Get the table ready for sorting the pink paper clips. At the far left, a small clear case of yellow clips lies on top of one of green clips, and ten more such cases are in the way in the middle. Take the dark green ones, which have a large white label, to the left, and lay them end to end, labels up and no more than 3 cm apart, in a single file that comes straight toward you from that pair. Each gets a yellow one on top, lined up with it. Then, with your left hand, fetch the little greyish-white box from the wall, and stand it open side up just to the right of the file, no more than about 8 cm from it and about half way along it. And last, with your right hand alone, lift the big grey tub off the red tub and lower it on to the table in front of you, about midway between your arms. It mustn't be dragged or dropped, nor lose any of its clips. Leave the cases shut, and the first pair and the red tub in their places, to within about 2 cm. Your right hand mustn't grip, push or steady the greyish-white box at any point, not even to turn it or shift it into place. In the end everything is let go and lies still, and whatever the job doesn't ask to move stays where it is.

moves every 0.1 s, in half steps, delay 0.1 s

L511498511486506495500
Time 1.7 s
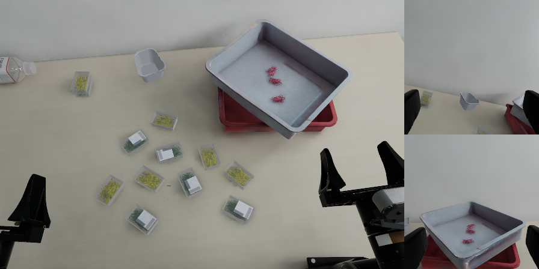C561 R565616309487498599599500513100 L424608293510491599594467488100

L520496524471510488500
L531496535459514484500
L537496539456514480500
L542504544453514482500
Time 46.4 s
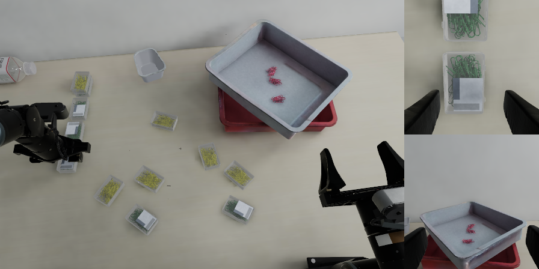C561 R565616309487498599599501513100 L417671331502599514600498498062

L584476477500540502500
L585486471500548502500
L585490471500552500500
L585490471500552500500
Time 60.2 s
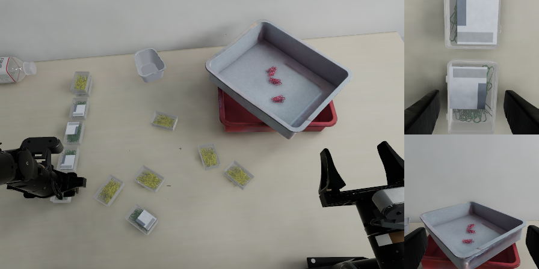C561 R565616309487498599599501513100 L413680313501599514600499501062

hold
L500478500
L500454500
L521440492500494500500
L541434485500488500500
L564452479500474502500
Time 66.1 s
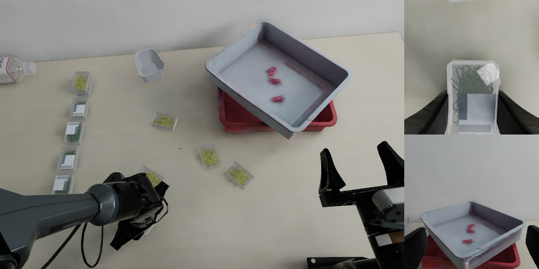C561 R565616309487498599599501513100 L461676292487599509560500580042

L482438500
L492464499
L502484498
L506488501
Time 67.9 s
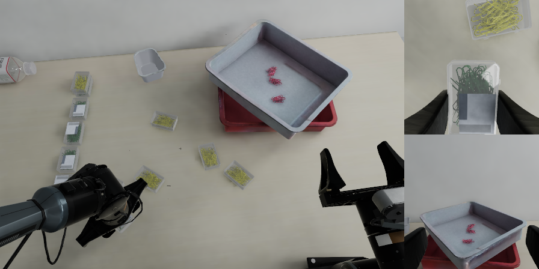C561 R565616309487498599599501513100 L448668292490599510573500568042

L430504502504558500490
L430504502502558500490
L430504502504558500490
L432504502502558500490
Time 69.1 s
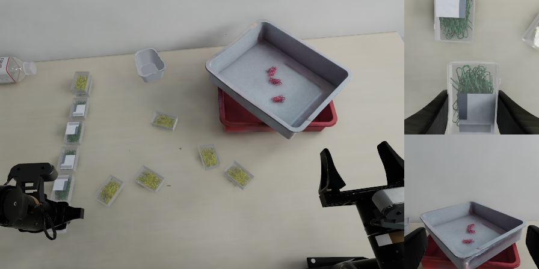C561 R565616309487498599599501513100 L417670293500599514600499503042

L476534500
L486532501
L494530499
L496530498
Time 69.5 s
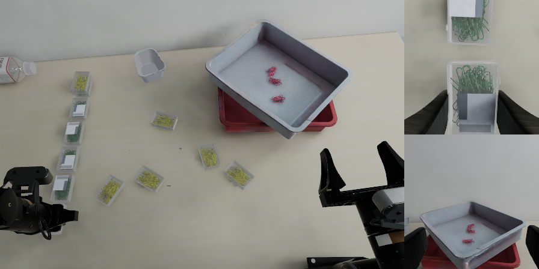C561 R565616309487498599599501513100 L414674293500599515600499502042

L498528498
L498526498
L498526498
L498524498
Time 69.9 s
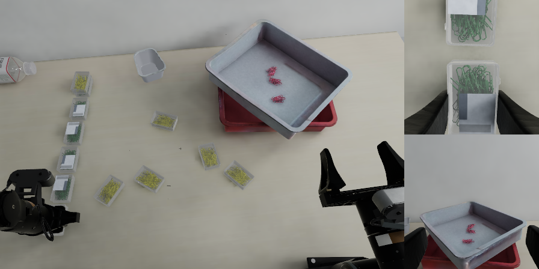C561 R565616309487498599599501513100 L414677293500599515600499502042

L500518498500500500522
L500514498500500500522
L500510496500500500519
L501510494
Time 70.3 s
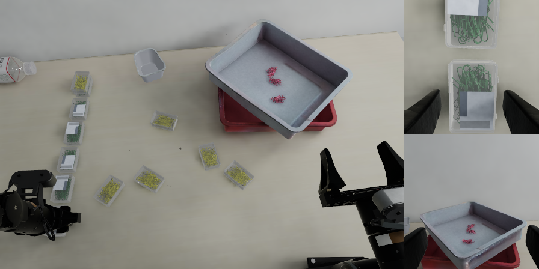C561 R565616309487498599599501513100 L414679294500599515600499502062

L501510494
L501508494
L500506496
L500504498
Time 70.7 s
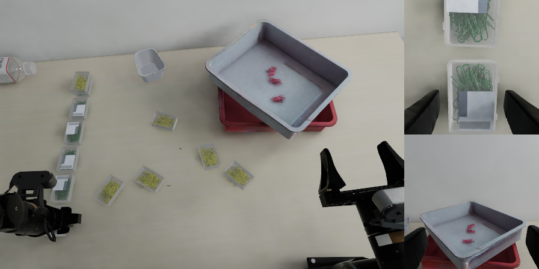C561 R565616309487498599599501513100 L414679293500599515600499502062

hold
hold
hold
hold
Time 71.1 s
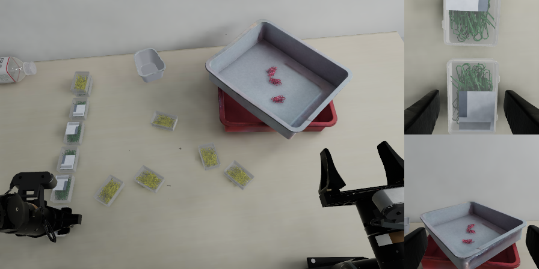C561 R565616309487498599599501513100 L414680293500599515600499502062

L500476500
L500452500
L518432506
L535424509498498500500
L557440517498494498500
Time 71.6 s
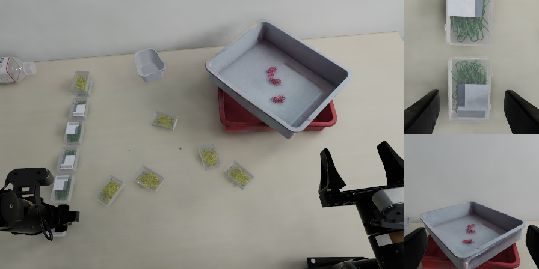C561 R565616309487498599599501513100 L416672293501599515600498503062

L571456520498490498500
L578474525500484498500
L582484527500482498500
L580490527500480498500
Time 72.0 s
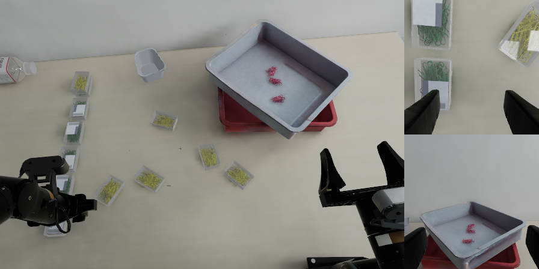C561 R565616309487498599599501513100 L429667297503599514599496509062

L582494525500480498500
L582494525500480498500
L582496525500480496500
L582494525498480496500
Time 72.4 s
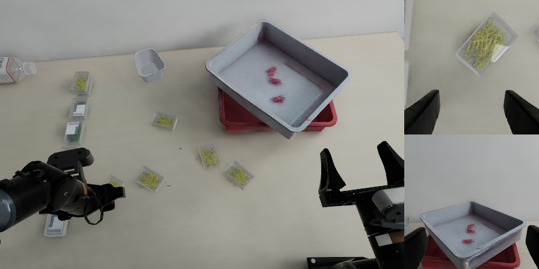C561 R565616309487498599599501513100 L443667301504599515598493520062

L584494525498480496500
L584494525500480498500
L584496523500480498500
L584496525500480498500
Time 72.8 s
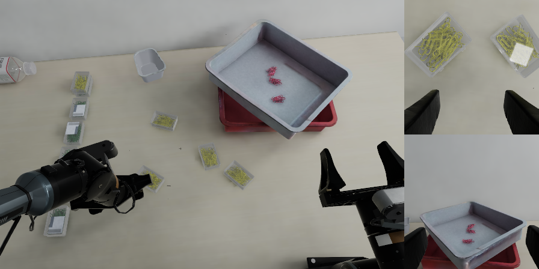C561 R565616309487498599599501513100 L457668305505599515594491531062

L582496525500482498500
L582494525500482498500
L582494523500482498500
L582494523500482498500
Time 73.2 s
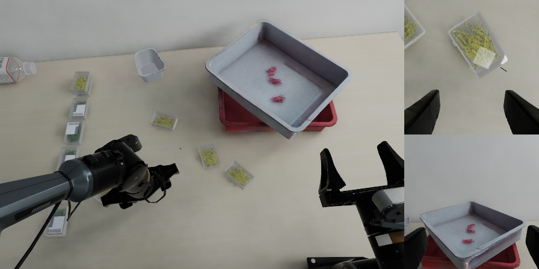C561 R565616309487498599599501513100 L470668308506599515590488542062

L584494523500482498500
L584494523500482498500
L582494523500482498500
L583494521500480498500
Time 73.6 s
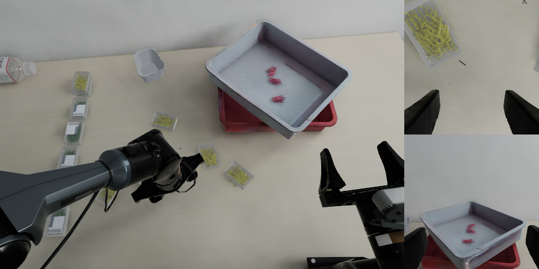C561 R565616309487498599599501513100 L484669312507599515585486551062

L583492521500480498500
L583492521500480498500
L583492521498482498500
L585492521498482498500
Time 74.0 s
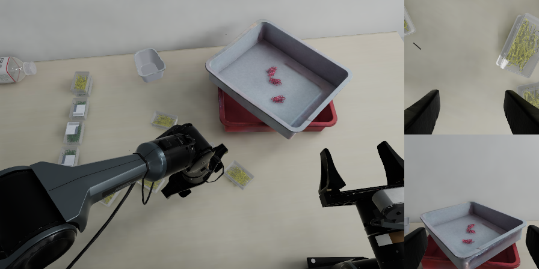C561 R565616309487498599599501513100 L498669316508598516579484560062

L581492519498482498500
L555492509500486500500
L548492504500490500500
L544492506500492500500
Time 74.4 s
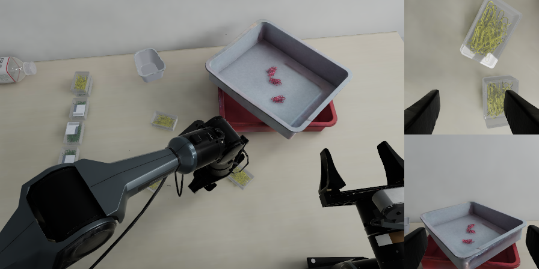C561 R565616309487498599599501513100 L509670319508598516573484566062

L544490508500492500500
L538490505500494500500
L530490503
L526490500
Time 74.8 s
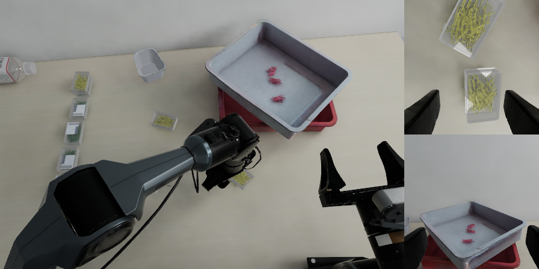C561 R565616309487498599599501513100 L515670321508598516571483568062

L522490500
L520490498
L520490498500498500500
L520488498
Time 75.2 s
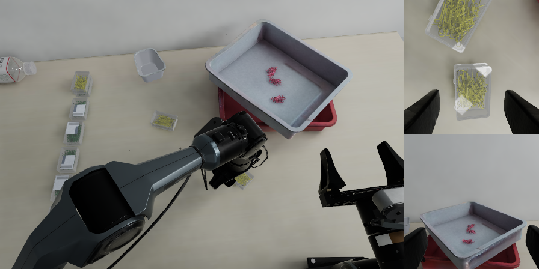C561 R565616309487498599599501513100 L518670322508598516571483568062

L518488498
L512488497
L508488495
L505490492
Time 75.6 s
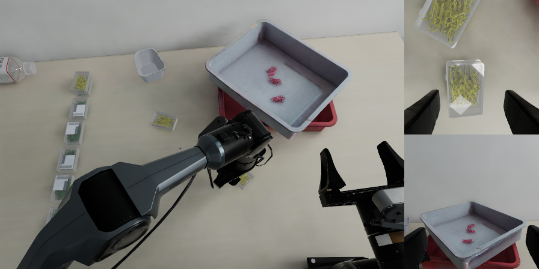C561 R565616309487498599599501513100 L520670323508598516571483569062

L505488492
L503490492
L503488492
L502490494
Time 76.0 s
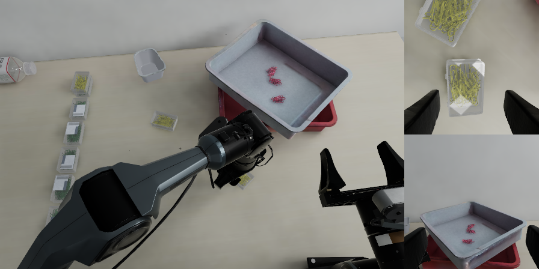C561 R565616309487498599599501513100 L520670322508598516571484569062

L502490498
L502492500
L502492502
L500494502
